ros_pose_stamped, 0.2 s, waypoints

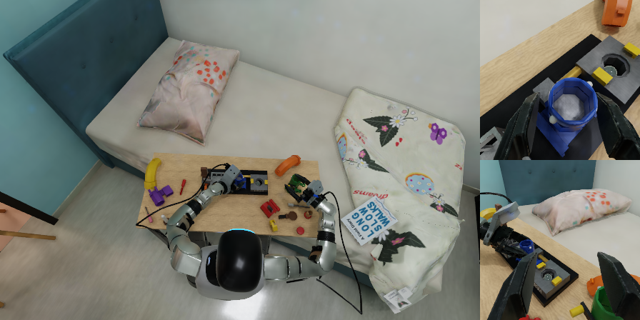R 333 -214 289, 67 75 0, 75 -67 0, 60. L 394 -1 153, 65 -58 -49, -67 -74 -1, 54. Camera -105 -14 1226, 48 1 -87, 6 -100 2
right_pose: {position: {x: 0.3329, y: -0.2135, z: 0.2893}, orientation: {x: -0.646, y: -0.289, z: -0.646, w: 0.288}}
right_gripper: {position: 0.0604}
left_pose: {position: {x: 0.3936, y: -0.0012, z: 0.1531}, orientation: {x: 0.804, y: -0.315, z: 0.473, w: 0.177}}
left_gripper: {position: 0.0542}

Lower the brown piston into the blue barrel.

right_pose: {position: {x: 0.3329, y: -0.2135, z: 0.2893}, orientation: {x: -0.645, y: -0.290, z: -0.646, w: 0.288}}
left_pose: {position: {x: 0.3764, y: 0.0138, z: 0.1661}, orientation: {x: 0.803, y: -0.316, z: 0.472, w: 0.178}}
left_gripper: {position: 0.0526}
